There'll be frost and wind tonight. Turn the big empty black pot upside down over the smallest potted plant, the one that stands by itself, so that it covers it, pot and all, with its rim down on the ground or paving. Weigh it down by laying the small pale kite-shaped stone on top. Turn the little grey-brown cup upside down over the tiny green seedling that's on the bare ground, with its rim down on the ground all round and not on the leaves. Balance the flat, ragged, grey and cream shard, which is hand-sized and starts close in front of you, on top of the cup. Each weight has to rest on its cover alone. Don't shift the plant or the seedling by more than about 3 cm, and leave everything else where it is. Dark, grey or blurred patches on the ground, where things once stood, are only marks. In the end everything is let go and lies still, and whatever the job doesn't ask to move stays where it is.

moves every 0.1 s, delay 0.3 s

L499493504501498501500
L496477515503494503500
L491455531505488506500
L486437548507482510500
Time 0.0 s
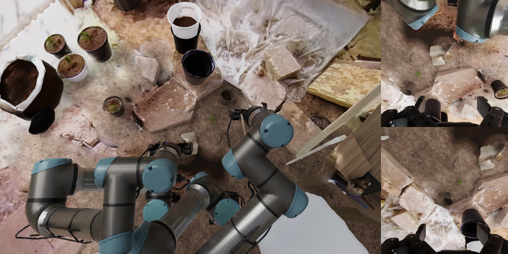C574 R551699324500586551400500500087 L482704294500588547400502497088

L480427563507478513500
L476430569506477514500
L477444562505480512500
L483462545503486509500
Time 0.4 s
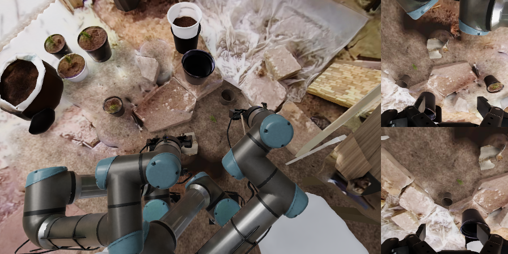C574 R551699324500586551400500500087 L480695300493587549401498489088

L489478529502492505500
L494488516501496503500
L497494508
L498497504
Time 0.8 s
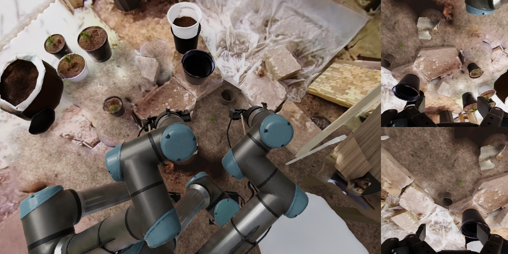C574 R551699324500586551400500500087 L475680314476583550405489472088

L499499502
hold
hold
R500500502500500501500
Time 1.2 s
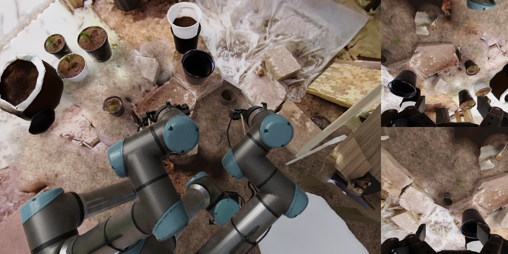C574 R551699324500586551400500500087 L474678317473582550406487470088

R500500506499502504500
R501500514498504509500
R501499523497507515500
R501500533495510521500
R502501544493514526500
R502504553490517531500
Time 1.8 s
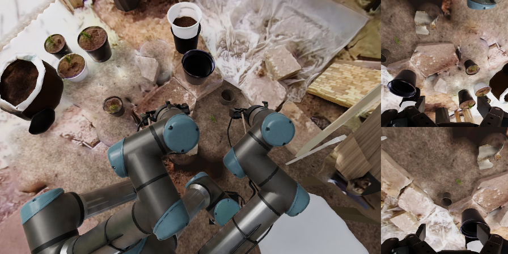C574 R551699325498586550400497502087 L473678317473582550406487470088

R502508563487520536500
R501513571483523539500
R501519578479525542500
R500526584475527543500
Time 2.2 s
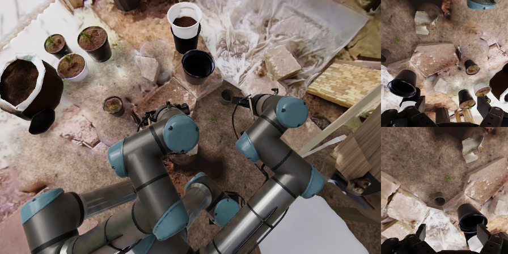C574 R551700335486588546403477513087 L473678317473582550406487470088

R498533589472529544500
R496541592468530543500
R494549594465530542500
R491557593462530540500
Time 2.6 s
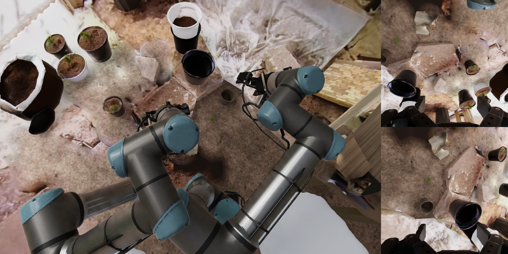C574 R551704353464586537421451537087 L474678317473582550406487470088

R488563590460529538500
R485568586459527536500
R483571580459526533500
R482572573460523529500
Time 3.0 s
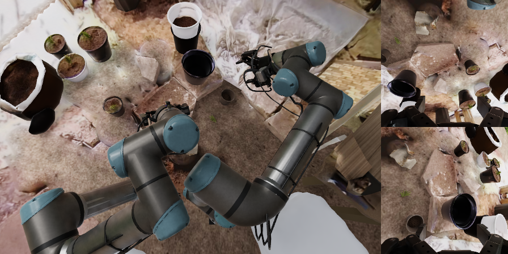C574 R550715375442578525454444569087 L474678317473582550406487470088

R481570565462521526500
R481566556465518522500
R482559547469515518500
R485549537475512514500
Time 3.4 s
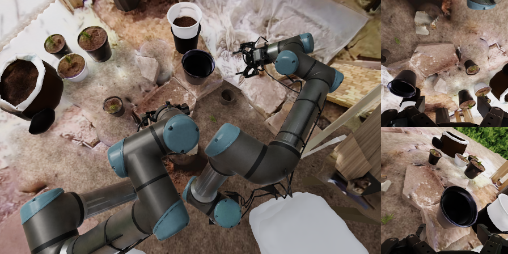C574 R546731394426566514485463592087 L473678317473582550406487470088

R489536526481508510500
R492524517488505506500
R495514510493503504500
R497507505497502502500
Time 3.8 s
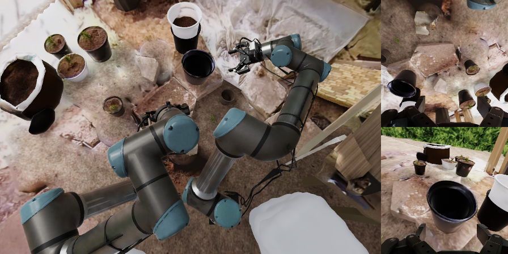C574 R542745406418557508502488599087 L474678317473582550406487470088

R499503503
R499501502
R500501501
hold
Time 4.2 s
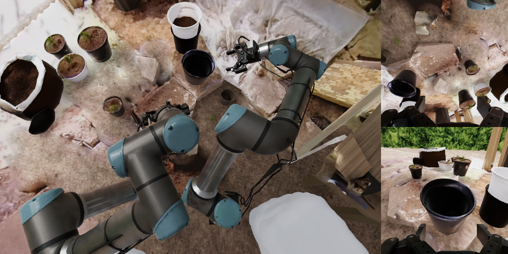C574 R540750409416554507506496600087 L474678317473582550406487470088

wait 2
L502501500499499499500
L508504501497496498500
L517510504493492495500
L528518508488487492500
L539527515483482488500
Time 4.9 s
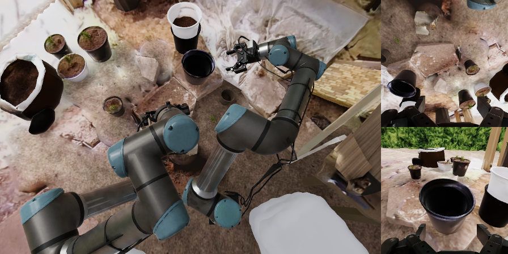C574 R540750409416554507506496600087 L474678317473582550406487469088

L550536524479477484500
L559544536476472479500
L564552552474468475500
L566560570473465471500
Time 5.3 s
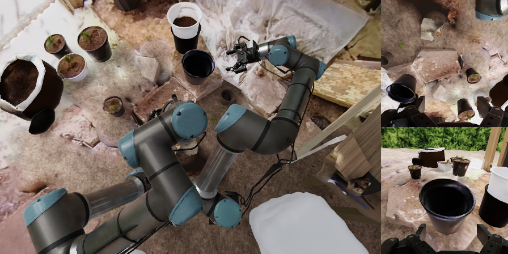C574 R540750409416554507506496600087 L479682319473588540408490462088

L562567588473463468500
L546553574479471474500
L537557588480470472500
L526561601481469470500
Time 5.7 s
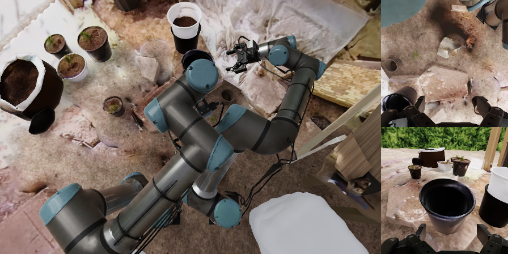C574 R540750409416554507506496600087 L494694330485598515419496441088

L515569619481465466500
L507555597485472473500
L494559605486471471500
L479561609487471470500
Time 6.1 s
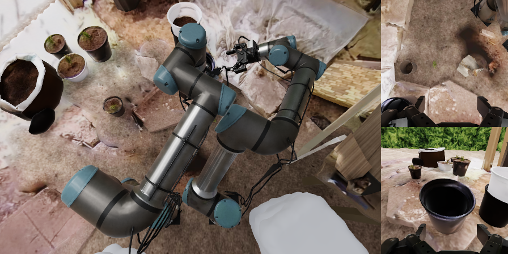C574 R540750409416554507506496600087 L504708351508600496437502422088

L479548586491478476500
L467552590491477474500
L457552589492477474500
L448553588493476474500
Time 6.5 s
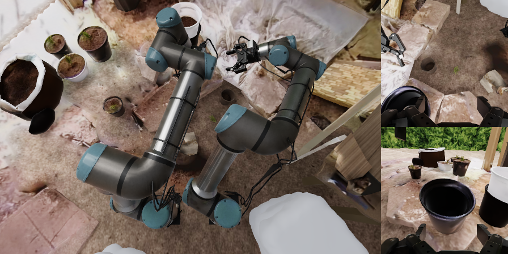C574 R540750409416554507506496600087 L504723376534593489460504409088

L443551582494478475500
L446544568496481478500
L456534550497486484500
L470522532498491489500
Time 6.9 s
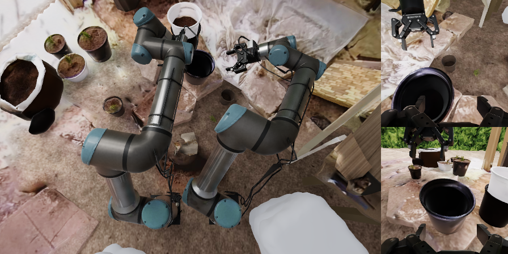C574 R540750409416554507506496600087 L494735398555583492479504402088

L482513518499494494500
L491507509500497497500
L496503504
L498502502
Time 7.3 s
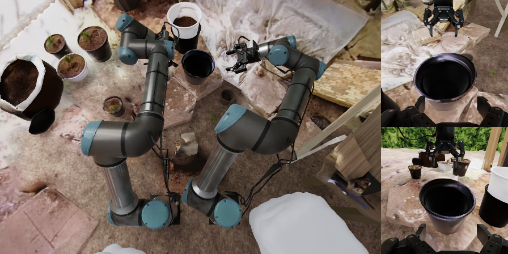C574 R540750409416554507506496600087 L483744411567574498492504400088

hold
hold
hold
hold
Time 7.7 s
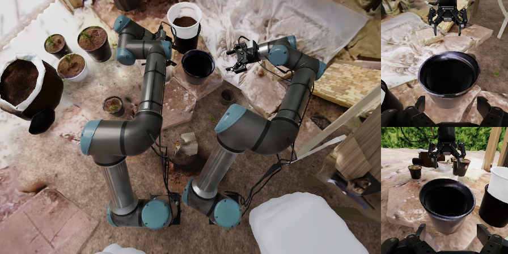C574 R540750409416554507506496600087 L481745413569573499494504400088

hold
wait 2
R498505500500500501460 L502505500500500499500
R495511501500499501460 L503511500
R493516501500499502460 L505517500500500498500
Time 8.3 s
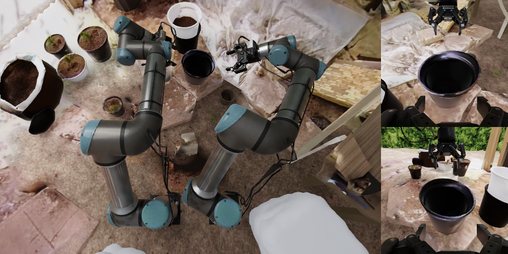C574 R540750409416554507506496600087 L481746413569573499494504400088

R492521501 L506520501500500497500
R491524501500500503460 L506522501500500497500
R491524501500500503460 L506523501500500497500
R492521501500500503460 L505520501
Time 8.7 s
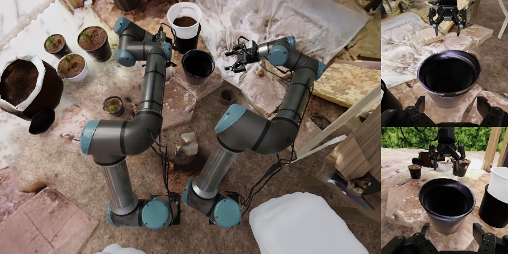C574 R540751410416553507506496600069 L482748413569572499495504400088

R492521500500500503460 L505520500500500497500
R491522500499500503461 L506521500
R491523500499500503474 L506522500500501497500
R490524501499500503488 L506523501500501497500
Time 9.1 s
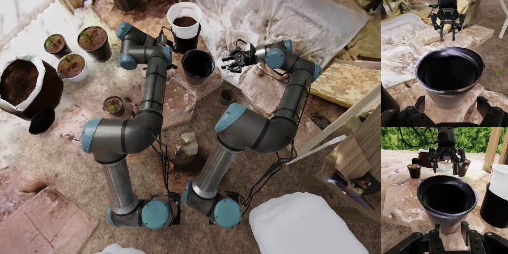C574 R538756410415551507506496600032 L483753413571570499495504400088

R490524501500499503492 L507523501500501497500
R490524501500499503500 L507524501500501497500
R491523501500499503500 L506522501500500497500
R491523501500500503500 L506523501500500497500
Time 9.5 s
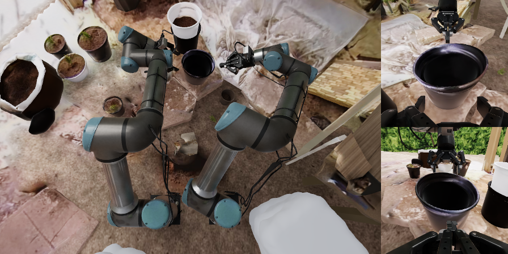C574 R536761410413550507506496600001 L484758413573569499495504400088

R491523500500500503500 L506522500500500497500
R491523500500500503500 L506522500
R491522500500500503500 L506521500500500497500
R492521500500500503500 L506519500
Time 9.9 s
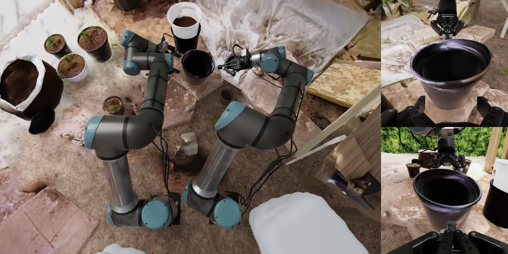C574 R534765411412548507506496600000 L485764413574567499494504400088

R492519500 L505518501
R493518500 L505516501500500498500
R494516500499499502500 L504515501
R494515500 L504513500500500498500
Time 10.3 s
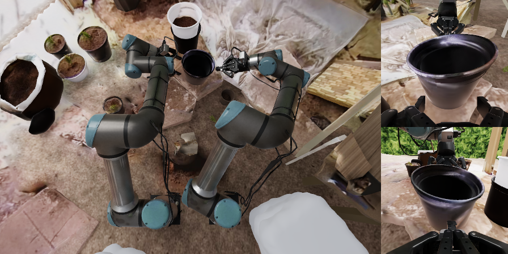C574 R532770411411546507506496600000 L486769413576565499495504400088

R495512500 L503510500
R495509500 L505507500500501498500
R494507500 L506506500500501498500
R493506500 L507504500500501497500
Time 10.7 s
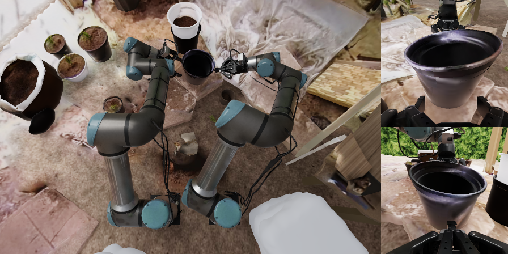C574 R531774411411544507506496600000 L487772414577564499495504400088

R493505500 L508504500
R492505499 L508503500500500497500
R493505499 L507503499
R494504499 L506502499
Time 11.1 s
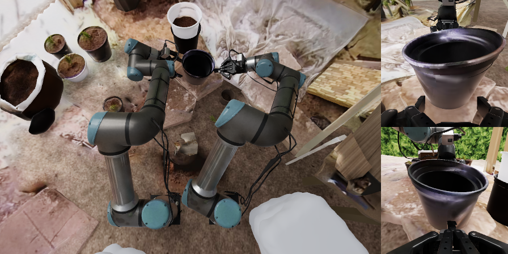C574 R530775411411544507505496600000 L488774414578563498495504400088

R494504499 L506502499499500498500
R495503499 L505501500
R495503499 L505501500500500498500
R495503499 L505501500500500498500
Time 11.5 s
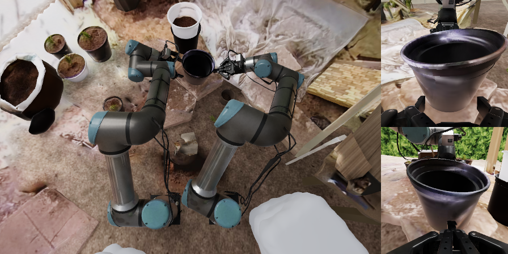C574 R528775411410544507505496600000 L490775413579561499495505400088

R495502499 L505501500500500498500
R495502499 L505501500500501497500
R495502500 L505501499
R496502500 L505501500
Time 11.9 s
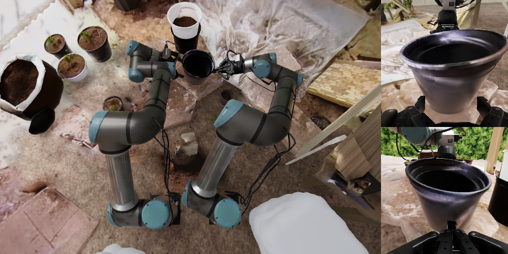C574 R527776411410544507505496600000 L491775413580560498495504400088

R495501500 L505501500
R495501499 L505500500
R495501499 L505500500
R495501499 L505500500
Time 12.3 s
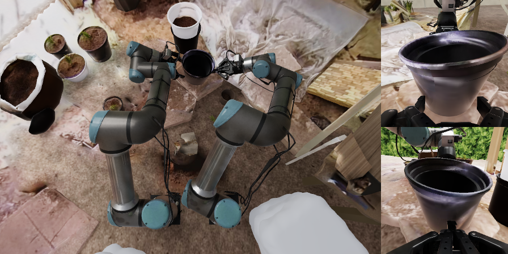C574 R526776412410544507505496600000 L492775413581558498494504400088

R495501499 L505500500
R495501499 L505500500
R495501499 L505500499
R495500499 L505500499
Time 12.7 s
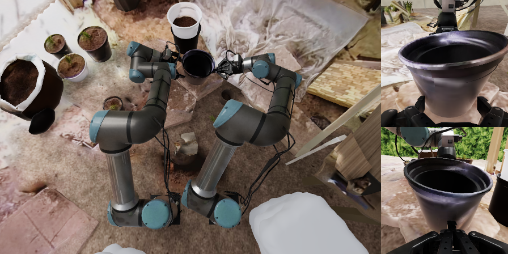C574 R526776412410544507506496600000 L492776413581558498494504400088

R495500499 L505500499
R495500499 L505500499
R495500499 L505500499
R495500499 L504500499
R496501499 L504500499
R496501499 L505500499500499500500
R496501499 L505500499500497499500
R496500499 L505500499
R496501499 L505499499
R496501499 L505498498
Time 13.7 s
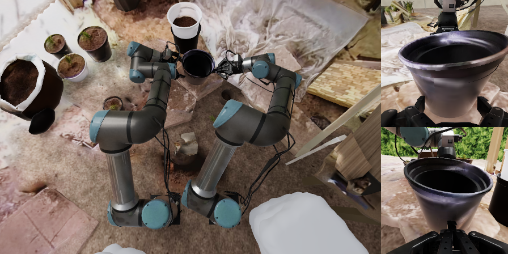C574 R526776412411544507506496600000 L492776414581558499495505400088

R496500499 L504498499
R496501499 L504498498
R496500499 L504498499
R496500499 L504498499
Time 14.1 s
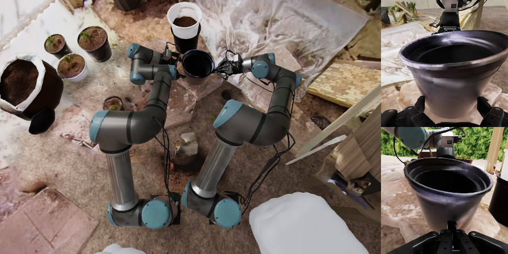C574 R526776412411544507506496600000 L493776414582558501498505400088

R496500499 L504498499
R496500499 L504498499500500500500
R496500499 L505498499500498500500
R496501499 L505499499
R496501499 L505499499
R496501499 L504499499
R496501499 L504498499
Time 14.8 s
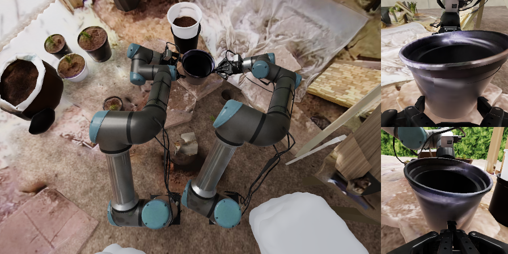C574 R526776412411544507506496600000 L493776414582558501499504400088

R496501499 L504498499
R496501499 L504498499
R496501499 L504498499
R496501499 L504498499
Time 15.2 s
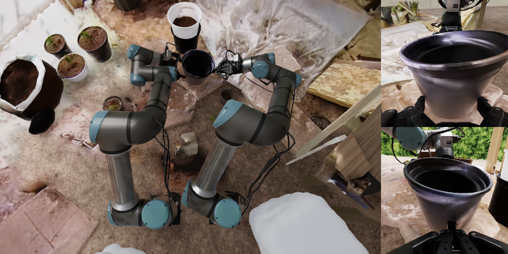C574 R526776412411544507506496600000 L493776414582558502500504400088

R495488497492499502500 L503485497492500501500
R494475496483499504500 L502472495484500501500
R489465492476498506500 L497460491476499501500
R484460489471497507500 L492451487471498501500
R477458484468496509500 L485447482469496501500
R471457480467496511500 L480445478468495502500
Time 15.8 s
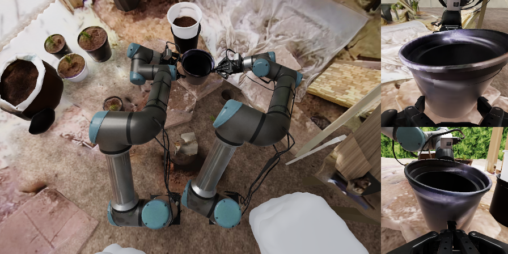C574 R526774411410543504506501600000 L493774413581558499500498400088

R467458476467496513500 L475443475469494502500
R463458474467496514500 L472443473469493502500
R461458472468496515500 L470443471470492501500
R459459471468497516500 L468444470470491501500
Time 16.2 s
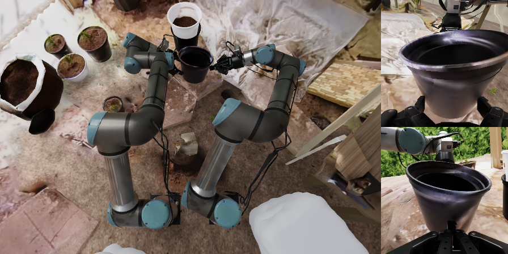C574 R522763408407537492503526596000 L489763409581557487503473404088

R457459470468498517500 L467444470471490501500
R456460470468499517500 L466445470471489501500
R455460470469500517500 L465446470472488501500
R455461470469500517500 L465447471473487501500
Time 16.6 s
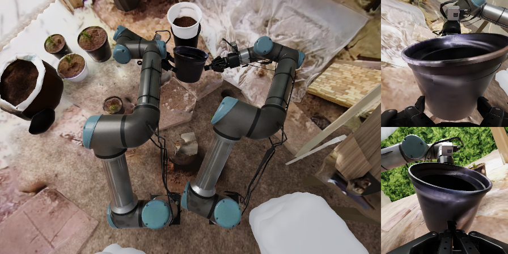C574 R514753402404522482496551586000 L481751402582553478510449414088

R454462469469501517500 L464449471473486501500
R453463469468502517500 L463450472474485502500
R459469473473502514500 L469458476478487501500
R466474478477503511500 L474465481482489501500
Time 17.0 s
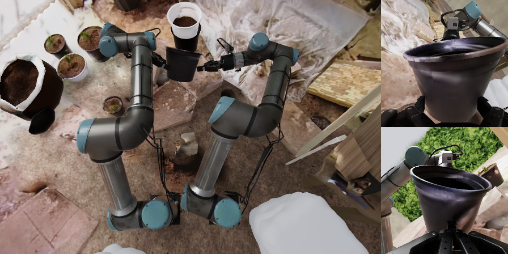C574 R504744395402504478487570570000 L472738395584548474518431430088

R472479482482502509500 L479472485486491501500
R476483484485502507500 L483477487488492501500
R478485485486502507500 L484479489490493501500
R482488488489501505500 L489484491492495500500
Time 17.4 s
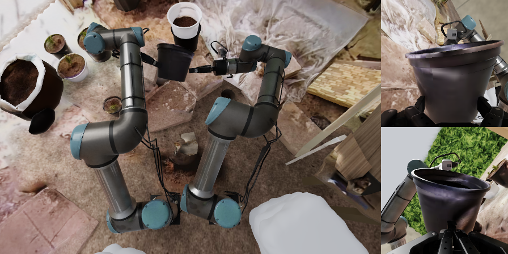C574 R495736388403487482479582553000 L464729389586544474526419448088

R482489489490502505500 L489485492493495500500
R483489489490502504500 L489486492493495500500
R482489489490502504500 L488486492493495501500
R482490489489502504500 L488486492493494501500
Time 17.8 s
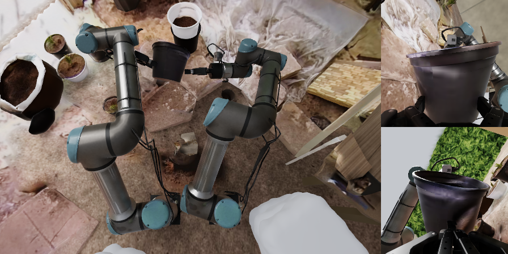C574 R490733385403480485475587543000 L460724386587542475529415457088

R483490489490502504500 L489486493493495501500
R484491490490501504500 L490487493494495500500
R486492491492501503500 L492489494495496500500
R487493492493501503500 L493490495495496500500
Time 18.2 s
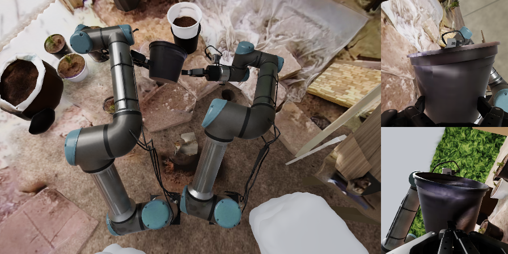C574 R487730383404476489473589537000 L457721384588541477531412463088

R488494492493501502500 L493491495496496500500
R489494493494501502500 L494492496496497500500
R489495493494501502500 L494492496496497500500
R490495494495501502500 L495493496496497500500
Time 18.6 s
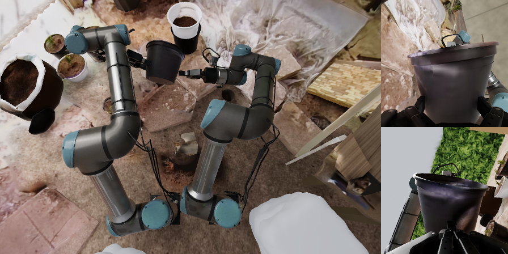C574 R484728381404473492472591531000 L454719383589540478533411469088

R490496494495501502500 L495493496497497501500
R491496495495501501500 L496494497497497501500
R492497495496501501500 L497494497498498501500
R492497496496500501500 L497495497498498500500
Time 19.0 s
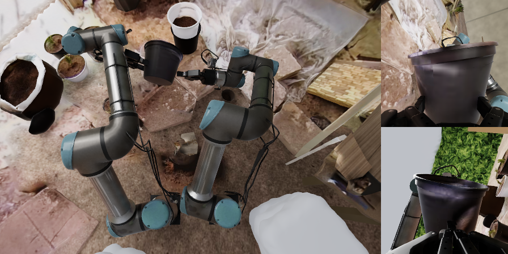C574 R482727379404471495471592527000 L452718382590539479534410473088

R493497496497500501500 L498495497
R493497496497500501500 L498496497498499500500
R494497496497500501500 L498496498
R494498496 L499496498498499500500
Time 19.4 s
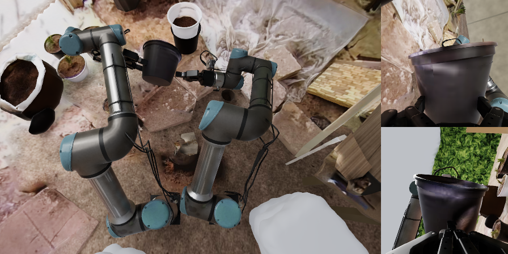C574 R480727379405470497470592524000 L451717381590540480535409476088

R494497496497500501500 L499496498
R494498496 L499496498499499500500
R494498497 L499496498499499500500
R494498497497500501500 L499496498499498500500
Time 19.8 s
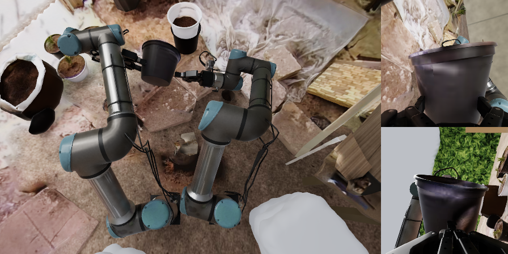C574 R479726378405469498469593522000 L450717381590539481535409478088

R494498497 L499496498
R494498497 L499496498498498500500
R494498496497501501500 L499496498
R495498496 L499496498
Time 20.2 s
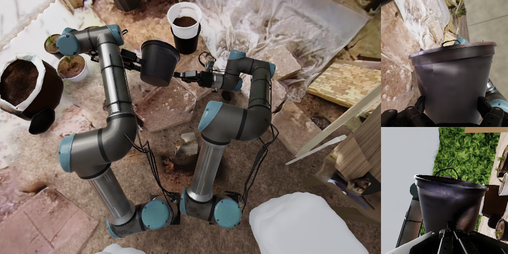C574 R479726377405469498469593520000 L449716380590539481535409479088

R495498497 L500496499
R496498498 L500497499
R497499498 L501497499
R497499498 L501497500
